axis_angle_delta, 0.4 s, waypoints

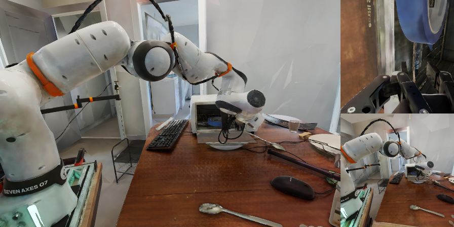R 811 306 79, 30 77 -56, 21 52 83, 34. Camera 253 -460 407, 23 93 -28, 96 -26 -7

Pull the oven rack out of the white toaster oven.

position: 0.6 0.9 -1.0; rotation: -0.89 0.43 0.15 1.1; gripper: 3.5
